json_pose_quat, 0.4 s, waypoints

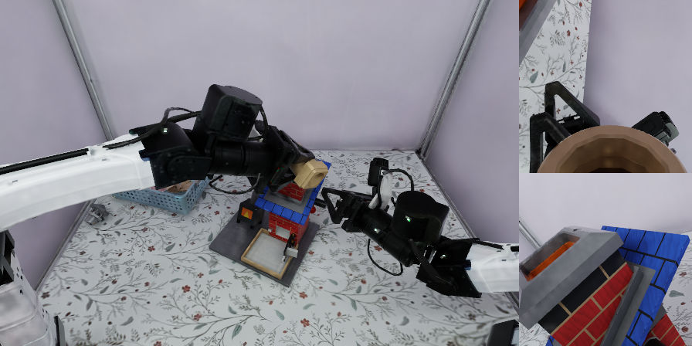R 285 -138 228, 84 53 -10, 42 -76 -50, 61. L 253 -51 335, 42 -80 -43, 7 -45 89, 45. Camera -184 17 678, 77 1 -64, 1 -100 -1
{"right": {"position": [0.285, -0.138, 0.228], "rotation": [0.346, -0.742, -0.013, -0.574], "gripper": 0.061}, "left": {"position": [0.253, -0.051, 0.335], "rotation": [0.506, 0.834, 0.143, 0.167], "gripper": 0.045}}

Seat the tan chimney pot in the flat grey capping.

{"right": {"position": [0.289, -0.139, 0.232], "rotation": [0.359, -0.731, -0.005, -0.581], "gripper": 0.062}, "left": {"position": [0.258, -0.046, 0.331], "rotation": [0.476, 0.848, 0.125, 0.199], "gripper": 0.031}}
